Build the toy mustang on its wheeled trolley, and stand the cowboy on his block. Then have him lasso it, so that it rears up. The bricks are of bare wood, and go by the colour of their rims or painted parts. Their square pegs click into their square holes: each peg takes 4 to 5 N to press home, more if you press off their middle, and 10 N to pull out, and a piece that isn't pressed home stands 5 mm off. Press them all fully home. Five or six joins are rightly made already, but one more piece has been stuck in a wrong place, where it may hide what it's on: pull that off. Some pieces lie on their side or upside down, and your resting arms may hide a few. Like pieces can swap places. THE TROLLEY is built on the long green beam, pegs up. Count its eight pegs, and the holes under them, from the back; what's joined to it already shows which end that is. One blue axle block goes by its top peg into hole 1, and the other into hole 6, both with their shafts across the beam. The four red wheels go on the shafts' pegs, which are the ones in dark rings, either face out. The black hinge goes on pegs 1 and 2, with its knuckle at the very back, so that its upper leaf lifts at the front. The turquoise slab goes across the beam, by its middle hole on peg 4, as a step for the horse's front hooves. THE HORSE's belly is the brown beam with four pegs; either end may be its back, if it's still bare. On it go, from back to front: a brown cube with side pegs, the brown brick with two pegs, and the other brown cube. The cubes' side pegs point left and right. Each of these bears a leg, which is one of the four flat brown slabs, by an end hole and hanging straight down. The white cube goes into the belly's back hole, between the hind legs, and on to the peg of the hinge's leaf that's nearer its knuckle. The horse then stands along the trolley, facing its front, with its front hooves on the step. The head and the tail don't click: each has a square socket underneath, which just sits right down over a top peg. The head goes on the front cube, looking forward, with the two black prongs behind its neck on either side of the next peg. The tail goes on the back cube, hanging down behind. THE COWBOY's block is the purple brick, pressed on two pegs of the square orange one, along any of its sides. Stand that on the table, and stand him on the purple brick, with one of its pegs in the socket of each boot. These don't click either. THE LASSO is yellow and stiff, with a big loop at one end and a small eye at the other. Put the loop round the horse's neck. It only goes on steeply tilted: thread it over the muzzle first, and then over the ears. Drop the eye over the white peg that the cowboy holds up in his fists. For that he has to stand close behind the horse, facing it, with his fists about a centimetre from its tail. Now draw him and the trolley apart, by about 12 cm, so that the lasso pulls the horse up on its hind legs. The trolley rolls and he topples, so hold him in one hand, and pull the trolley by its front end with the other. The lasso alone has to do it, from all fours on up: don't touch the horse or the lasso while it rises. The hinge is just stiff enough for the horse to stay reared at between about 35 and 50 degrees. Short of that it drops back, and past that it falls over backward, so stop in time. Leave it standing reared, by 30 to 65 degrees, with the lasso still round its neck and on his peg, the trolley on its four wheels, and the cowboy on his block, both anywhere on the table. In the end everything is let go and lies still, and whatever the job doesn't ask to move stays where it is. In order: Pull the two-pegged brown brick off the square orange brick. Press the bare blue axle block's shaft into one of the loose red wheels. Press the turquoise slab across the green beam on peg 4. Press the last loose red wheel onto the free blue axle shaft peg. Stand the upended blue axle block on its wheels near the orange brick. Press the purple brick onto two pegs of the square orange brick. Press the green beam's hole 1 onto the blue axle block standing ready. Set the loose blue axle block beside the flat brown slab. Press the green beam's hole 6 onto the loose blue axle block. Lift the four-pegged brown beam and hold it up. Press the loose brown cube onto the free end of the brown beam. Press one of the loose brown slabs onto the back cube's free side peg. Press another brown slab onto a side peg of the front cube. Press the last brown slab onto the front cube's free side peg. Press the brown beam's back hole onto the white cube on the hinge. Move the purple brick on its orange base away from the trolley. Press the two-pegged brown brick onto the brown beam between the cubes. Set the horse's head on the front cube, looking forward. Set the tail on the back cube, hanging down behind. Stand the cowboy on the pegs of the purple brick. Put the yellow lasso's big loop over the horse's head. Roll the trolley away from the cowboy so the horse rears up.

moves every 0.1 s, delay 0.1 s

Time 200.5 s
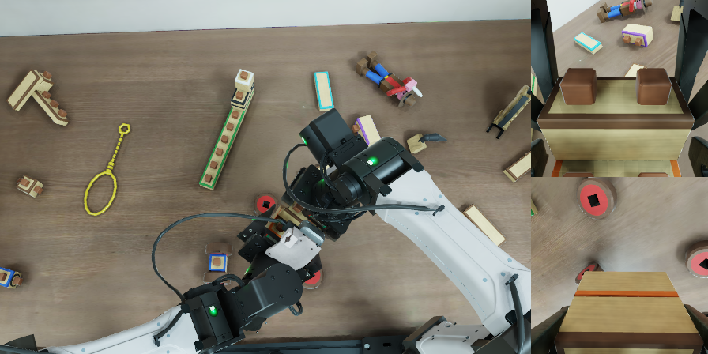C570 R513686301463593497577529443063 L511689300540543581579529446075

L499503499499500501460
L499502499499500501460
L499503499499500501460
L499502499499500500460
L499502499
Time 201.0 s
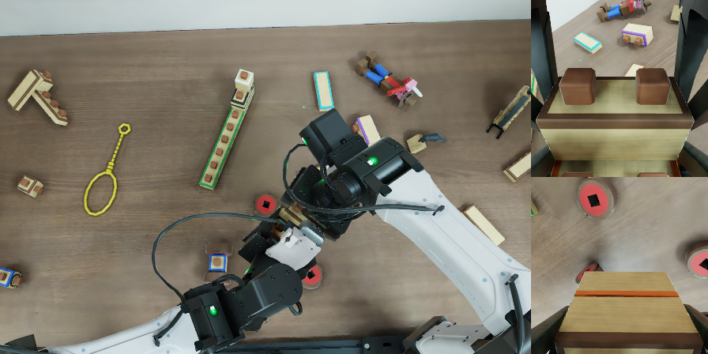C570 R513686301463593497577529443063 L511689300540543581579529446063

L499502499
L499502499
L499502499
L499502499
L499502499
L499502499
L499502499
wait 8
R501489504503500502490 L493513498498500505490
R501478507506501504490 L488525496496500509490
R500470509508501505490 L483535495495499512490
R500463511511501507490 L477546494493499516490
R500459512512501508490 L470557491491499520490
R500456513513501509490 L464564489490499523490
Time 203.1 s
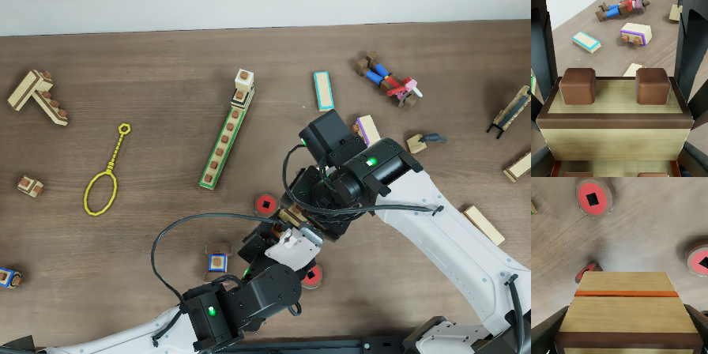C570 R513686301463593496577529443063 L511689299541543580579528445063

R500454513514501509490 L459569488489498526490
R500454514514501509490 L460568488489498526490
R500454514514501509490 L460567488490498525490
R500454514514501509490 L460567488490498525490
R500454514514501509490 L460567488489498525490
R500454514514501509490 L460567488489498525490
R500454514514501509490 L460567488490498525490
R500454514514501509490 L460567488490498525490
R500454514514501509490 L460567488489498525490
R500454514514501509490 L460567488489498525490
R500454514514501509490 L460567488490498525490
R500454514514501509490 L460567488490498525490
R500454514514501509490 L460567488489498525490
R500454514514501509490 L460567488489498525490
R500500500500500500490 L500500500500500500490
hold
L498506499
R501498501 L497508499499500503490
R500495502501500501490 L494515498497500506490
R500493502502500502490 L490522497496500508490
R500491503503501502490 L488526496496499510490
R500489504503501502490 L487529496495499511490
R500488504504501503490 L485532496495499512490
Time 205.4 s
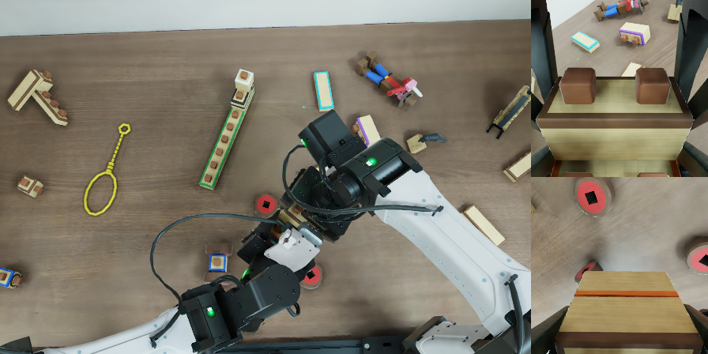C570 R513686301463593496577528442063 L510689299541544580578528445063

R500487505504501503490 L484535495494499512490
R500486505504501503490 L483537495494499513490
R500485506505501504490 L482539494494499514490
R500483506505501504490 L481540494493499515490
R500483506505501504490 L481540494493499515490
R500483506505501504490 L481539494494499514490
R500483506505501504490 L481539495494499514490
R500483506505501504490 L481539495494499514490
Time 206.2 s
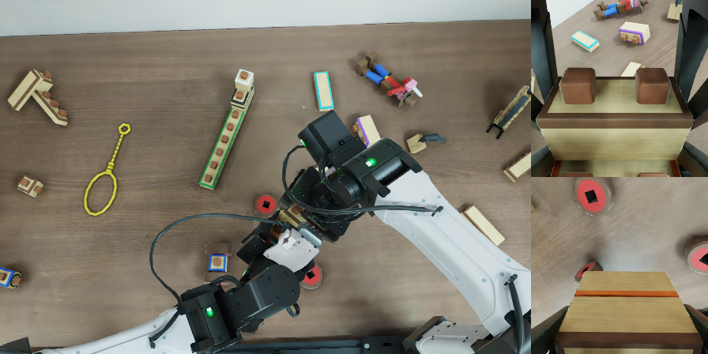C570 R513686301462593496576528442063 L510689299541544580578528444063

R500483506505501504490 L481539494494499514490
R500483506505501504490 L481539494494499514490
R500483506505501504490 L481539495494499514490
R500483506505501504490 L481539495494499514490
R500483506505501504490 L481539494494499514490
R504465508509501501490 L481539494494499514490
R508446509512501498490 L481539495494499514490
R508431511516501497490 L481539495494499515490
R506424513519500498490 L475546496494498519490
R503426511519500500490 L470557495492497523490
R501426510520499502490 L467567494491497526490
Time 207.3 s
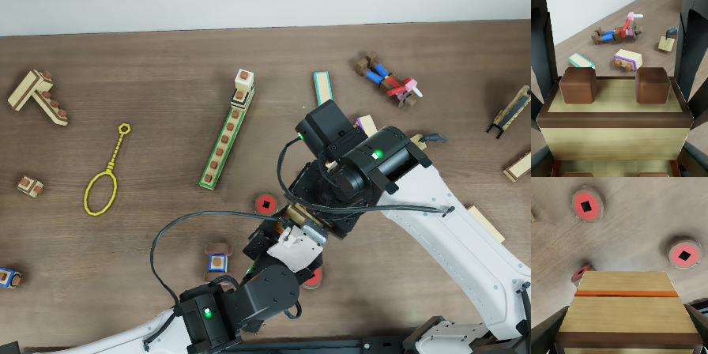C570 R517676301474597499578521442063 L514680299548536580580520444063

R501425508520499504490 L465576493490497529490
R502422507521499504490 L463584492489497531490
R500430506520499507490 L461591491487497534490
R499438506518499510490 L459598491486498536490
R499444505517499512490 L459604490486498538490
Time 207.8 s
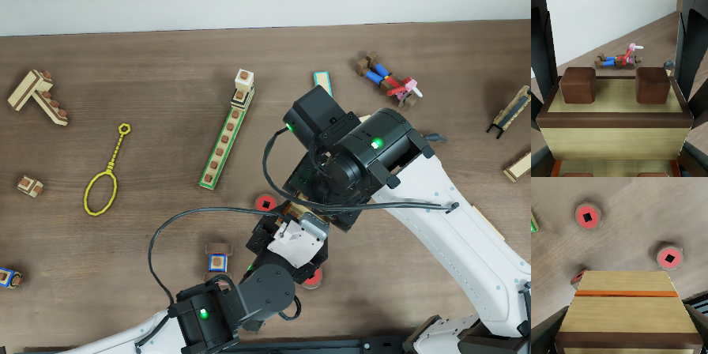C570 R518667301484599504581515443063 L516671300550527582583514445063

R499445504517499512490 L459605490485498538490
R499446504517499512490 L459606490485498539490
R499446504516499512490 L459605490485498538490
R499446504516499513490 L459605490485498538490
R499446504517499513490 L459605490485498538490
R501446504517501511490 L459605489485498539490
R504445504517502510490 L459605490485498539490
R507441505518504509490 L459605490485498538490
R510437505519506507490 L459605490485498538490
R510434507521507508490 L458607490485498539490
